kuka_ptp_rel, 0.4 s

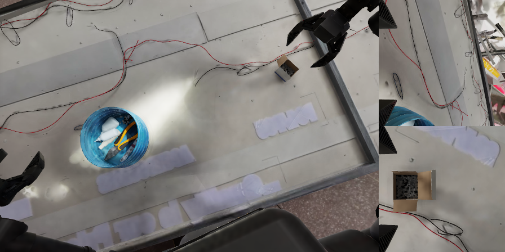R joints -52 -63 51 -55 2 -41 91, 412 -470 97, -12 24 -96, 90 43 -1, 103. L joints 5 7 47 -129 -31 46 -90, 371 442 156, 74 -30 -60, -37 -93 1, 103. Camera 206 -7 755, 14 -5 -99, -30 -95 0

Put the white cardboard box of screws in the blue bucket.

R: PTP_REL {A1 -0.11, A2 1.17, A3 0.37, A4 2.82, A5 1.02, A6 -1.92, A7 -0.98}
R: GRIP(103.0)
